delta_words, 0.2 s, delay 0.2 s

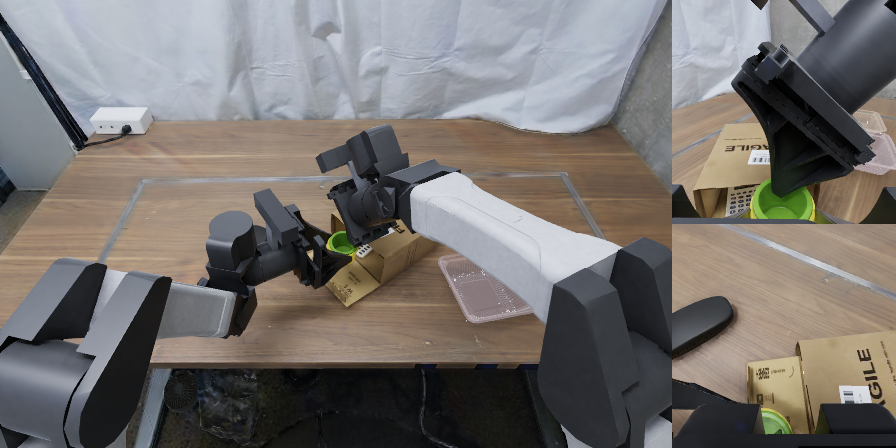R 25 522 457, -35 75 57, 85 0 52, 8. L -5 532 441, 85 8 52, 52 -1 -85, 50. Camera 638, -1 73 69, 100 1 0

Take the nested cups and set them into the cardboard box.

R up 1 tipaway 0 open 19 L right 1 up 2 near 1 tipaway 0 close 5
